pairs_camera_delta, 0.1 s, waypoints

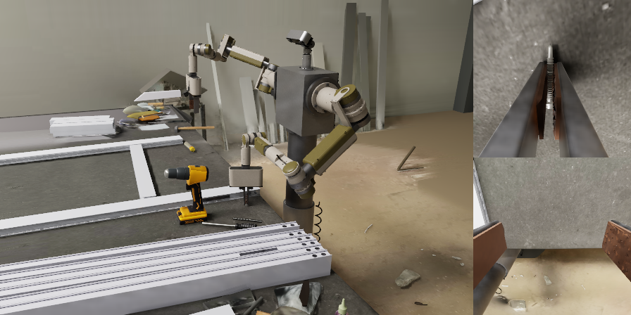R -219 -252 2144, -1 94 34, -34 -33 88, 84. L 44 203 1923, 2 94 34, 100 -1 -2, 4. Camera 865, 0 -94 -34

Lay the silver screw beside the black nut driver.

R: position x=+0 y=+0 z=+0 | L: position x=+0 y=-44 z=-27 rotation rx=+0.2 ry=+0.1 rz=+0.3 grip=-4
